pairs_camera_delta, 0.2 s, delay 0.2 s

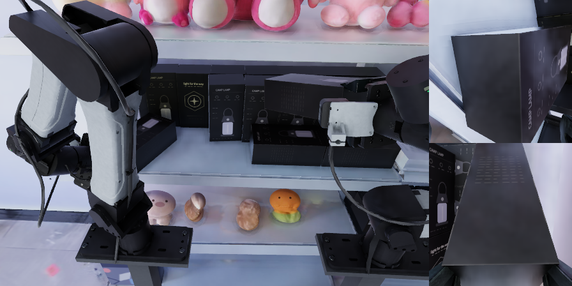R 242 -71 516, -26 -33 91, -7 -93 -36, 65. L -247 39 688, 31 3 95, 35 -93 -8, 98. Camera 499, 0 -80 -59

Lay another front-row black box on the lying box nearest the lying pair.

R: position x=+0 y=+0 z=+0 rotation rx=-0.1 ry=+0.0 rz=-0.1 grip=-15 | L: position x=+4 y=-10 z=-2 rotation rx=+3.2 ry=+1.7 rz=-1.3 grip=+1
